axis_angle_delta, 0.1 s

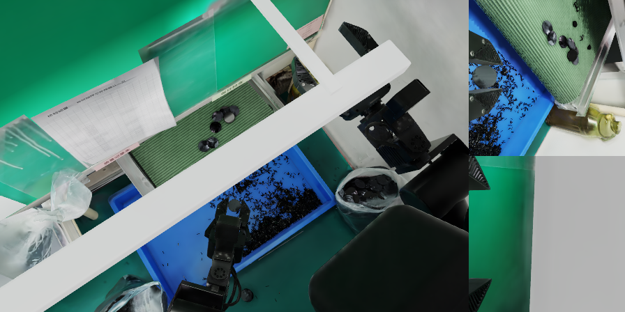R 438 -223 609, 99 6 14, 5 -100 5, 103. L 328 15 213, 57 -56 -60, -70 -71 -2, 32. Camera 172 120 1214, 25 -17 -95, -56 -83 0

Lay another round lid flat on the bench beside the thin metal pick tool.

right rotation: -0.07 0.89 0.44 0.1
left position: -7.4 -0.5 -2.8; rotation: -0.06 0.44 0.90 3.5; gripper: 2.5
